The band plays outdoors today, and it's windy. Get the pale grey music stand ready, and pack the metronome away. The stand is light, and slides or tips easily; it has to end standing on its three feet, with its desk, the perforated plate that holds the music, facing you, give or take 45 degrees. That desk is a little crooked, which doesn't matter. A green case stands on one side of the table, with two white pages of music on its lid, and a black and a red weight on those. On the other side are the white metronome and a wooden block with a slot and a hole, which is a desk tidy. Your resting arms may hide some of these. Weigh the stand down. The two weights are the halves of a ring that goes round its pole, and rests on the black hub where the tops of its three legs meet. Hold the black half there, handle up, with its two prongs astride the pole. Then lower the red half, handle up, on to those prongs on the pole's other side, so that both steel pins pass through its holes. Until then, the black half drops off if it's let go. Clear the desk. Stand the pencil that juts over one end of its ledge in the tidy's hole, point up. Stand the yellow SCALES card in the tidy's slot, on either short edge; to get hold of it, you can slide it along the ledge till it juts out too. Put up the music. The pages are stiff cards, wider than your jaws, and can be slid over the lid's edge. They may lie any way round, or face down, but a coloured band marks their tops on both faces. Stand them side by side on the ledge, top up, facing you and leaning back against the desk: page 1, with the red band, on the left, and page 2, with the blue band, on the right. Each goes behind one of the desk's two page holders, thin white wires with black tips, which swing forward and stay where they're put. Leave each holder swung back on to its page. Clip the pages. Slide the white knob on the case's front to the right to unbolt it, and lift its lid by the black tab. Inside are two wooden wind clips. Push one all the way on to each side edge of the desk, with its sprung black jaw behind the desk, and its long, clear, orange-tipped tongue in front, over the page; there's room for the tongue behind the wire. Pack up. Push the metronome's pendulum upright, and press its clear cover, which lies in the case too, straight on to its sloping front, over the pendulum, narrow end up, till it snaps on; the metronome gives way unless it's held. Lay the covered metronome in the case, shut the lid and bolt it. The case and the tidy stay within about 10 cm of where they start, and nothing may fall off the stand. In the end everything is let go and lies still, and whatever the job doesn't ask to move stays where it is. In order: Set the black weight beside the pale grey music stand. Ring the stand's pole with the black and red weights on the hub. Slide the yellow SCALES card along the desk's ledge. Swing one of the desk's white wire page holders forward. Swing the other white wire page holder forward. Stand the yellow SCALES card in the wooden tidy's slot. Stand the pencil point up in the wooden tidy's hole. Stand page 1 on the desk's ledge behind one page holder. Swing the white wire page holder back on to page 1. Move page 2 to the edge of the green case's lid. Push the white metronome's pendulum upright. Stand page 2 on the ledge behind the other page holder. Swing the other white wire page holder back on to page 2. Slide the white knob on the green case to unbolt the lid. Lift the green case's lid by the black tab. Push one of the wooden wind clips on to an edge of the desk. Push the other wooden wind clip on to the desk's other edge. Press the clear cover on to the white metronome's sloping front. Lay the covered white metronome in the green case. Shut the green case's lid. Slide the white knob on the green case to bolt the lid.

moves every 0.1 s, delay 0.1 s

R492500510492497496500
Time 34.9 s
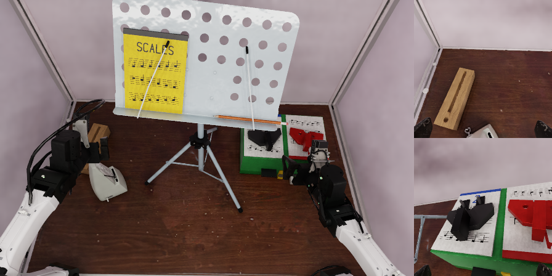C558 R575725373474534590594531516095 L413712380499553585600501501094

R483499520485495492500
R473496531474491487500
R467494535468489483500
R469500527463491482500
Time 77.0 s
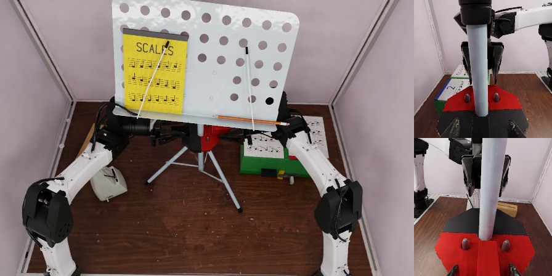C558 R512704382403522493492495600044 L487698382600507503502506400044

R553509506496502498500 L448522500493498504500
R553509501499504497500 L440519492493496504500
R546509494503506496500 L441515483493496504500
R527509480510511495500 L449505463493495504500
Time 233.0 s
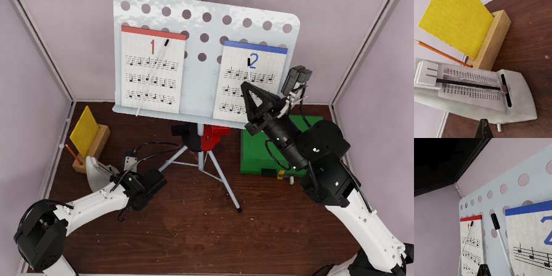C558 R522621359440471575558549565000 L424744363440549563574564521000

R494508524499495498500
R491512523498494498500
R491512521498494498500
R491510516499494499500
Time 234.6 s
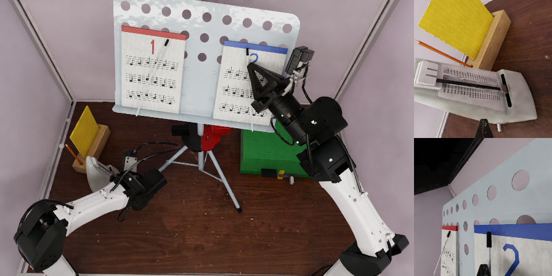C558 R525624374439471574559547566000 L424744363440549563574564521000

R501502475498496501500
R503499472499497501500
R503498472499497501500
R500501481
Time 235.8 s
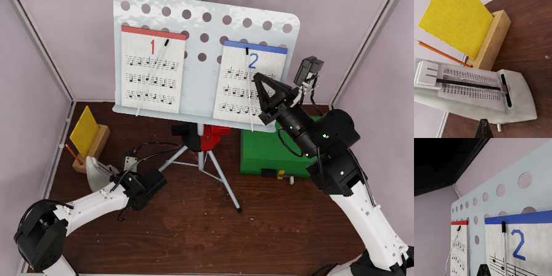C558 R528623366438470573557547568000 L424744363440549563574564521000

R493508499497498499500
R493508499497498499500
R493507499497498500500
R493507498
R494506499
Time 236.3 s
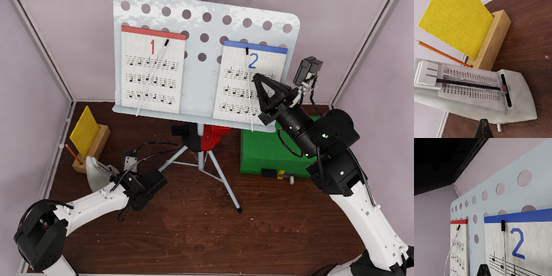C558 R528623366438471573557547568000 L424744363440549563574564521000

R494506499
R494506499
R495506499
R495506499
R495506500
R495506500
R495506500
R495506499
R495506499
R495506500
R496506500
R496506500
R508514496497503498500
R521523491495506497500
R539536485493510495500
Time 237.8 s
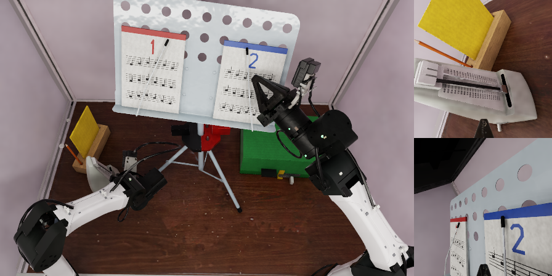C558 R528626366438473574558548566000 L424744363440549563574564521000

R554539478493514494500
R559545478493516493500
R559553484493518491500
R551565493492518488500
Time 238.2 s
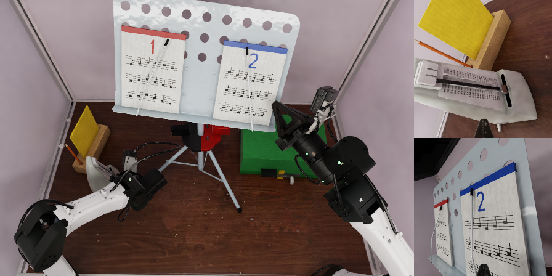C558 R542639357445482582567550556000 L424744363440549563574564521000

R544576499490517486500
R537582504489516485530
R535583504489514485530
R531581504490513485524
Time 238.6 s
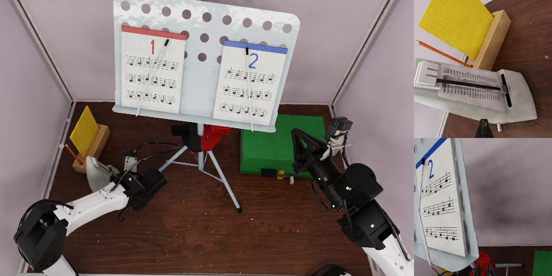C558 R556660354457497590579546540017 L424744363440549563574564521000

R529581504491512485500
R525581505492511486500
R524581507493510486500
R522578509495510487500
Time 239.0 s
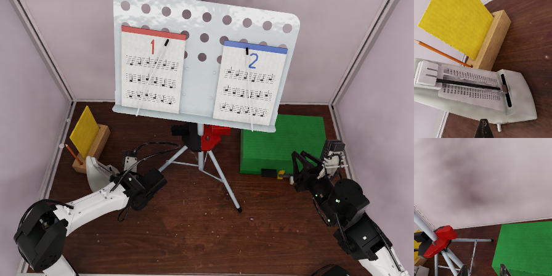C558 R564687354467513594589538526029 L424744363440549563574564521000

R520573510497509488500
R517570511499508489500
R517569512500508490500
R517567515501509490500
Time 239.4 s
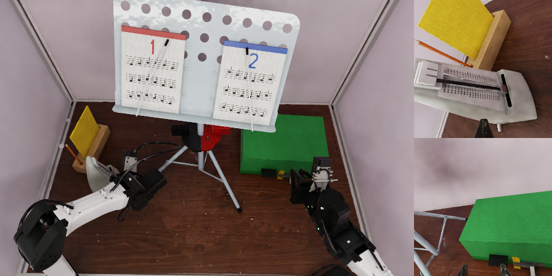C558 R570715355477527594595528516029 L424744363440549563574564521000

R517565518501509490500
R517561521502509490500
R517562524501510489500
R517553523502509490500
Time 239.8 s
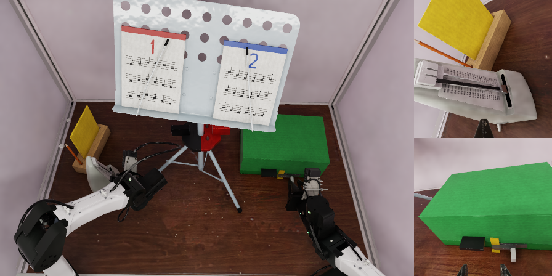C558 R575741358487536593598517507029 L424744363440549563574564521000

R516542523505508492500
R515528520507507494500
R514517518509507496500
R512509515509506497500
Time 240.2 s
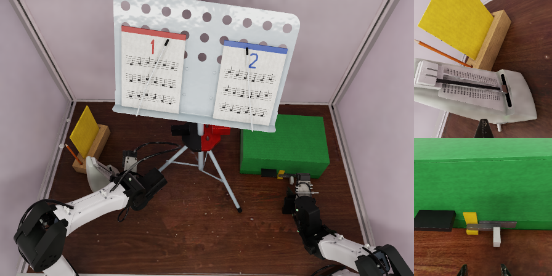C558 R579763362498545589600505500029 L424744363440549563574564521000

R511507512508505497500
R511505509506504497500
R510504506505504498500
R508500504505503498500
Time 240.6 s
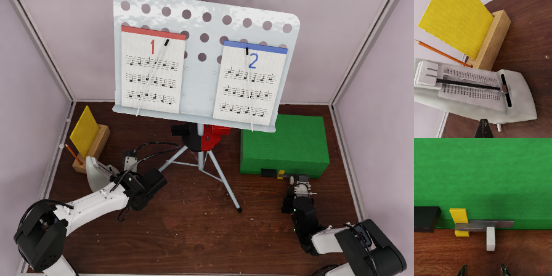C558 R581768365502542591600502497029 L424744363440549563574564521000

R507498502504502499500
R506497501503502499500
R506497501502502499500
R505499500
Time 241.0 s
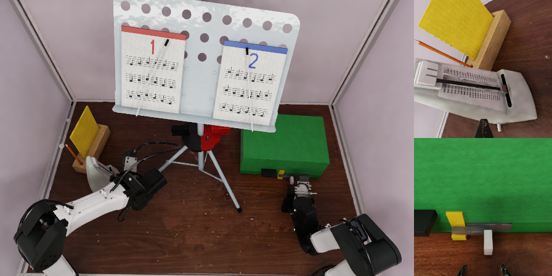C558 R581768366503540591600502496029 L424744363440549563574564521000

R505499500
R505499500
R505499500
R505499500
R505499500
R505499500
R505499500
R504500500
R503501499
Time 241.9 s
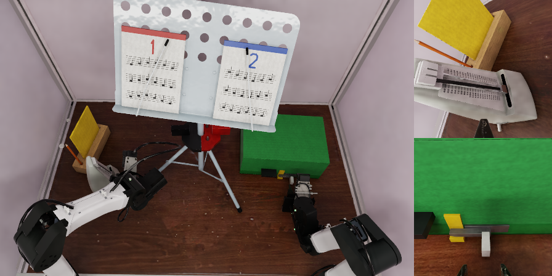C558 R582767366504539592600501495029 L424744363440549563574564521000

hold
R501502499
R501502499
R501502499
R501502499
R501502499
R501502499
R501502499
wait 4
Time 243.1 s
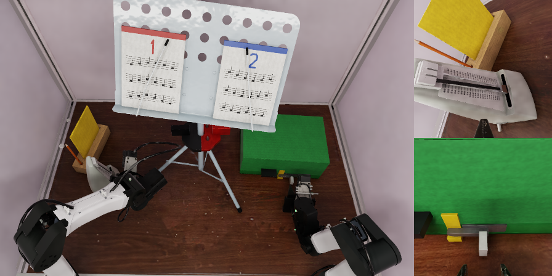C558 R583768366505539592600501494029 L424744363440549563574564521000

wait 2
R500504504
R500508508
R499513513
R497512519
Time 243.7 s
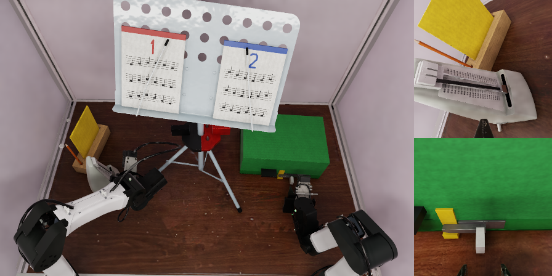C558 R584771365507542591600499493029 L424744363440549563574564521000

R494502526504498501500
R492494530506498502500
R491488528506497503500
R491490523505497503500
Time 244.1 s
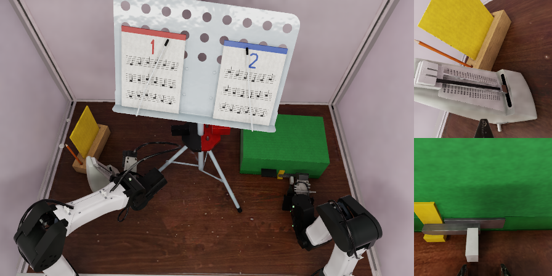C558 R585776370509542590600498491029 L424744363440549563574564521000

R491492516503496502500
R491494511502496502500
R495494508502496502500
R500494507502497502500
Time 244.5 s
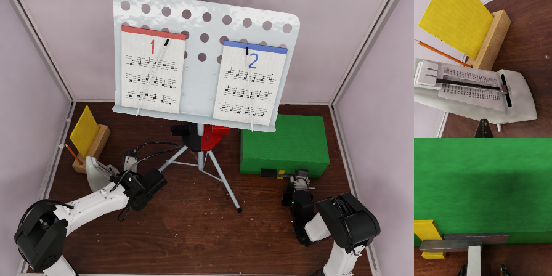C558 R585775373509541591600498491029 L424744363440549563574564521000

R506494507502497502500
R511494506502497502500
R515494504502497501500
R516495502502497501500
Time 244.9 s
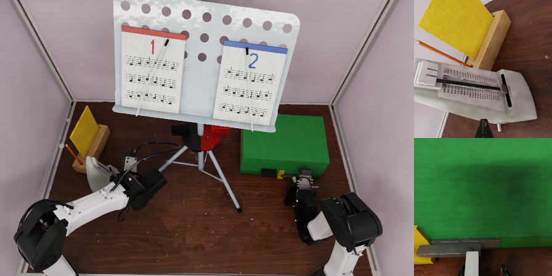C558 R589775374509541591600499491029 L424744363440549563574564521000

R511495501502496501500
R508495502502496501500
R505495502502497501500
R505495501
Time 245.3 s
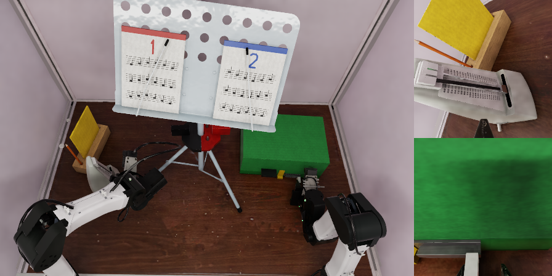C558 R592775374505541591600500494030 L424744363440549563574564521000

R504495493
R503495484
R498495475
R493494471
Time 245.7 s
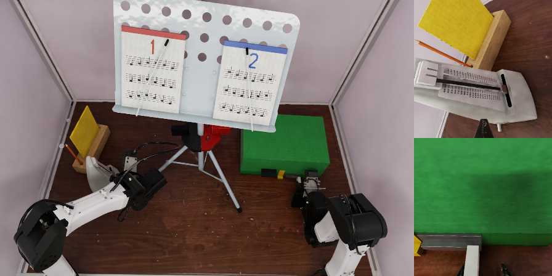C558 R592775372503540591600501497030 L424744363440549563574564521000

R480488480501503499500
R467480492502502501500
R456475504503502503500
R454478508501504503500
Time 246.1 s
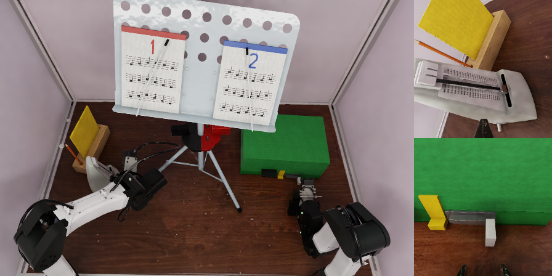C558 R586772365503540592600498497030 L424744363440549563574564521000

R458484509499505502540
R462488507497505501540
R468489506497506501540
R470487506498505501516
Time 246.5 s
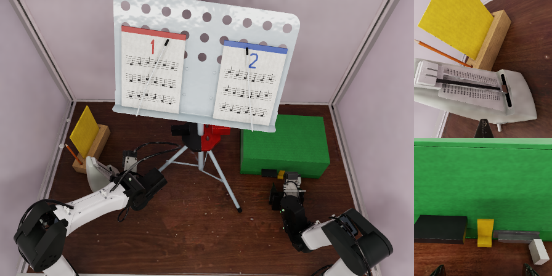C558 R570766368503538592600498497074 L424744363440549563574564521000

R474487506499504502510
R477488505499503502500
R486492503499503502500
R490495501499502501500
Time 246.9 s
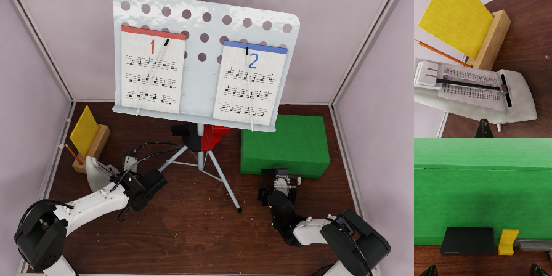C558 R564763370505538592600499495084 L424744363440549563574564521000

R494497500
R494497500
R493496501
R493495501
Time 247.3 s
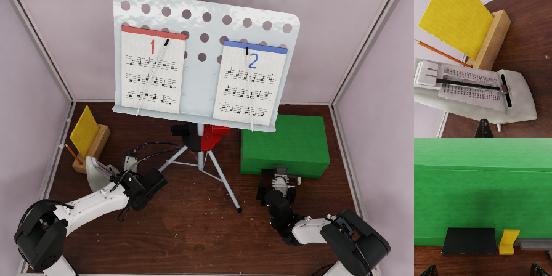C558 R564764370507539592600497494084 L424744363440549563574564521000

R492495501
R492495501
R492495501
R492494501
R492494501
R492494501
R492494501
R492494501500500503500
R493494501
R495495501
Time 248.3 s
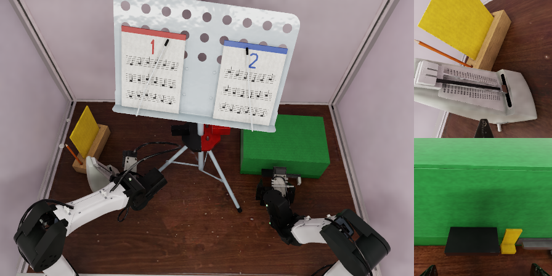C558 R563764370506540592600498494084 L424744363440549563574564521000

R498496501
R497495501
R497494501
R497494501
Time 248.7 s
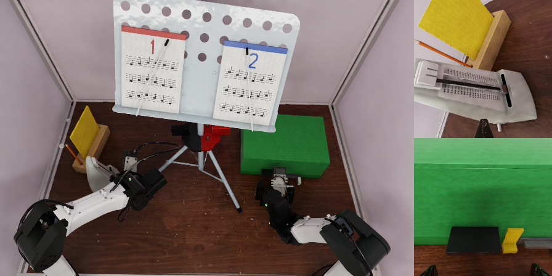C558 R563764370506541591600498494084 L424744363440549563574564521000

R497494501
R497494501
R497494501
R497494501
R498494501
R498494501
R498497507
R497499513
R497504521
R496510527
R498512528500499502500
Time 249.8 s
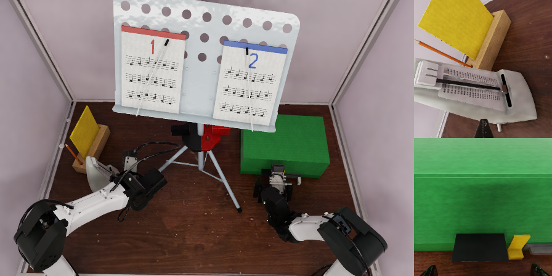C558 R562764373507540591600499493084 L424744363440549563574564521000

R497509526500497502500
R495503518501496502500
R495500511501496502500
R495500505501496501495
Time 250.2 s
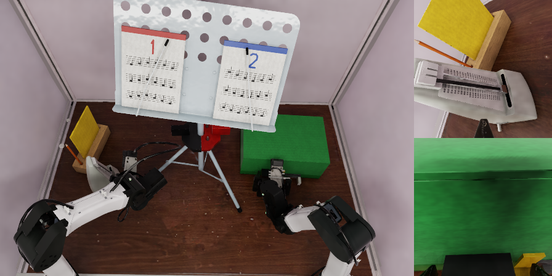C558 R562767379508541591600500491084 L424744363440549563574564521000

R497501504500497500495
R497501504500497500495
R497501504500497500495
R497501504500497500495
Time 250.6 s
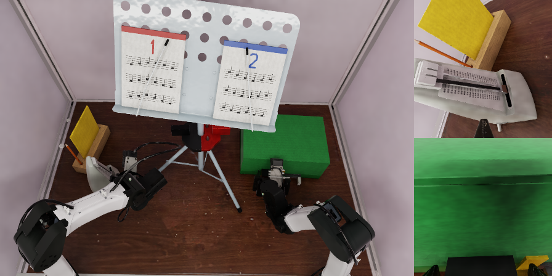C558 R562767379507540591600501492079 L424744363440549563574564521000

R497501504500497500495
R497501504500497500495
R498501504500497500495
R498501503500498500495
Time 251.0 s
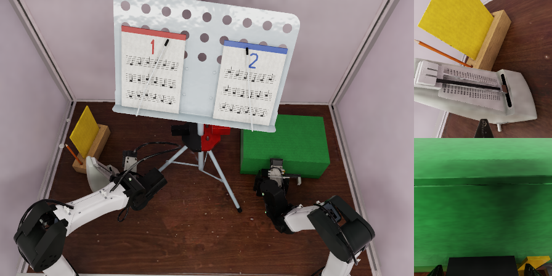C558 R561767380506540591600501493072 L424744363440549563574564521000

R499501502500498500495
R499501502500499500495
R499500501500499500495
R500501501500499500495
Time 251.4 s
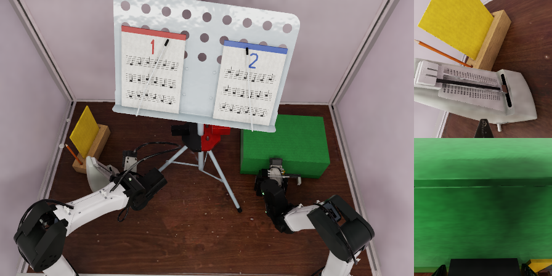C558 R561767380505540591600501494066 L424744363440549563574564521000

R500500501500499500495
R500500501500499500495
R500501501500500500495
R501500501500500500495
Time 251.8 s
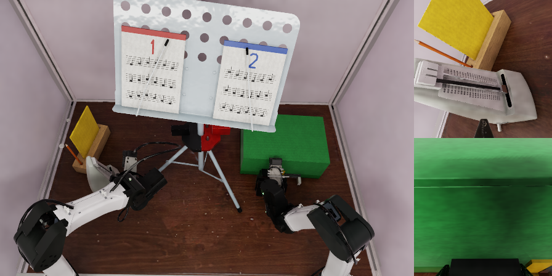C558 R561767380505541591600501494059 L424744363440549563574564521000

R501500501500500500495
R500500501500500500495
R500500501500499500495
R499500501500499500495
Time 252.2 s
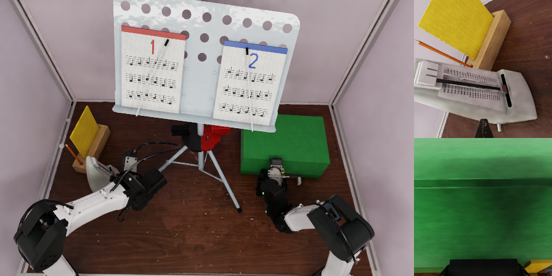C558 R561767380505541591600501494056 L424744363440549563574564521000

R499500501500499500495
R500493501500499500507
R500486502
R500474503
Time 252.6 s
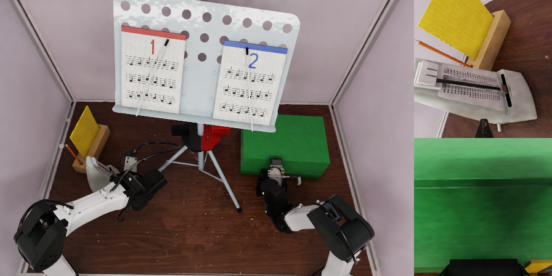C558 R561767380505541591600501494056 L424744363440549563574564521000

R500463504
R500451506
R500442509
R501432516503500500500
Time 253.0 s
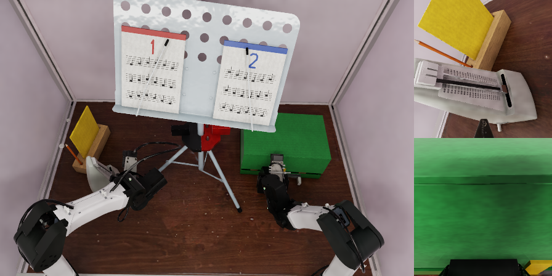C558 R561760381504545589600501495056 L424744363440549563574564521000

R501425521
R501420529503500500500
R502416536505500500500
R502419542505500500500
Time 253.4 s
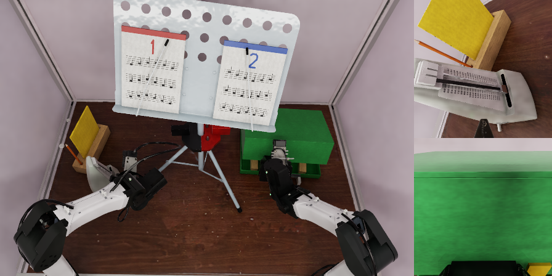C558 R561747386505548588600500494056 L424744363440549563574564521000

R503424545505499501500
R503434550504499500500
R503440553504499500500
R503448558504499500500
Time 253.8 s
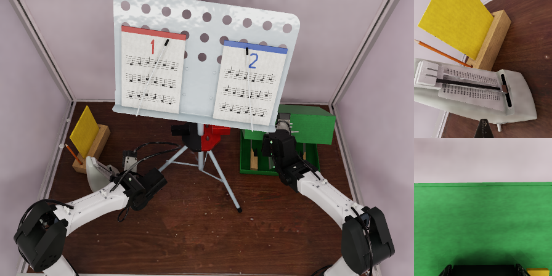C558 R562729400505549587600501494056 L424744363440549563574564521000

R503455561504499500500
R503465563503499500500
R502473564503499500500
R502483564
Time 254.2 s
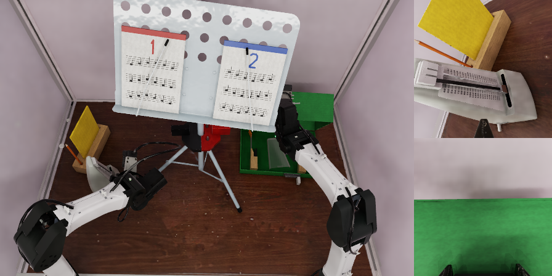C558 R564718420505549587600501493056 L424744363440549563574564521000

R502491564
R501497555501498500500
R501501547
R499502526
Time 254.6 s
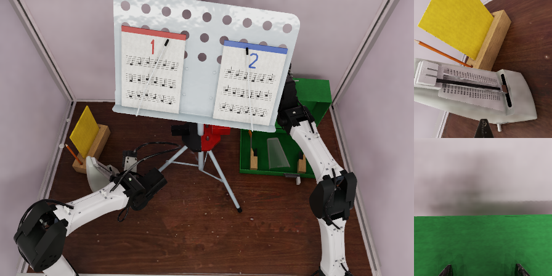C558 R565716440506547588600501493056 L424744363440549563574564521000

R498501511
R498501504
R498500503
R498500503501498501529
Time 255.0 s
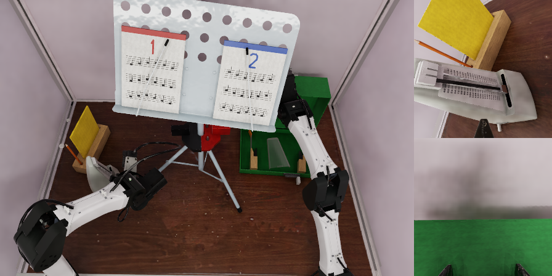C558 R565717444506548587600501493056 L424744363440549563574564521000

R498500503501498501529
R499500503501499500521
R499500503
R500500503
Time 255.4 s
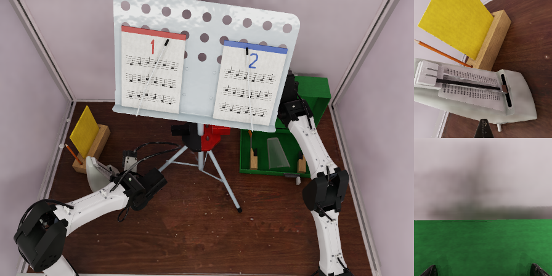C558 R565716444505548588600501494084 L424744363440549563574564521000

R500500503
R500501502
R500498496
R499494490
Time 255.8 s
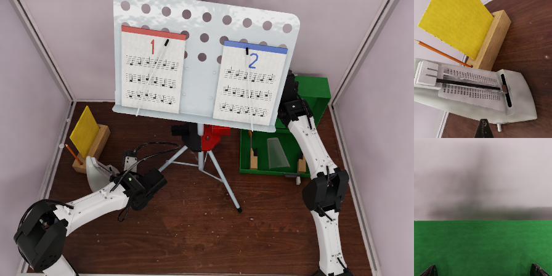C558 R565716444505548588600501494084 L424744363440549563574564521000

R499489479
R499484469
R498479462
R498473461
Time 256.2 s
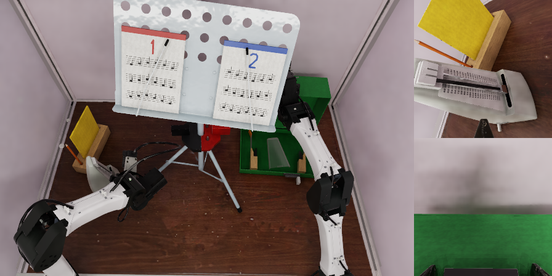C558 R566716440505549587600500494084 L424744363440549563574564521000

R495471465
R495470469503501502500
R497475479504501503500
R499484486503502502500
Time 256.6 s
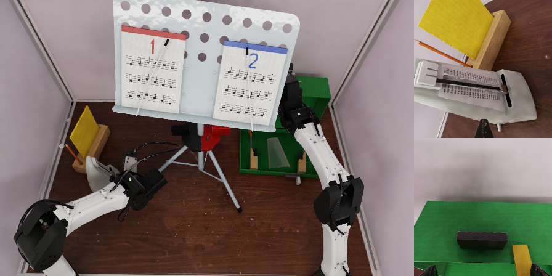C558 R565711431504549587600499496084 L424744363440549563574564521000

R500491491502502502500
R499493493
R499492494
R499491494502502502500
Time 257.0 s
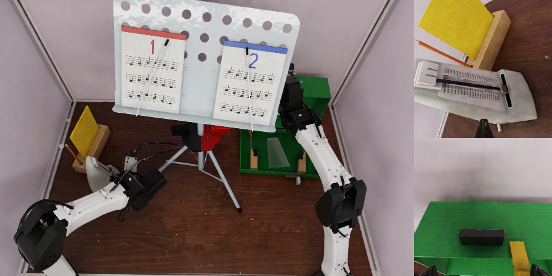C558 R565710430504549587600500495084 L424744363440549563574564521000

R499491493
R499491494
R499491494
R499491494
R499491494
R499491494
R499491494
R499491494
R500492496
R501495498
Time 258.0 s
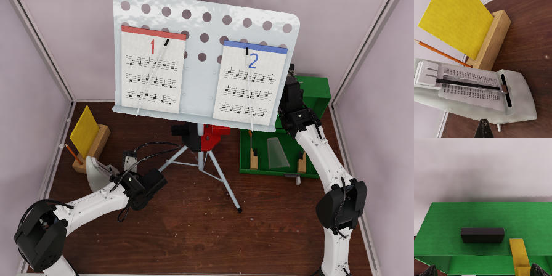C558 R565708429505548587600501494084 L424744363440549563574564521000

R500498499
hold
hold
R500497499
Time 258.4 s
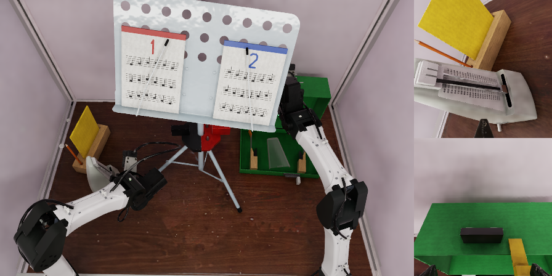C558 R565708429505548588600501494084 L424744363440549563574564521000

R500497500
R500498499
R500498499
R500498499
R500497500
R500497500
R496511496497500500500
R492525493494500500500
R486547488489500500500
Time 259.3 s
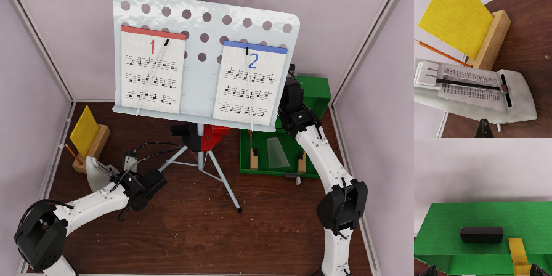C558 R565709428505549587600501494084 L424744363440549563574564521000

R481563484486499501500
R480572483484500501500
R480574483484500502500
R481570485485501502500
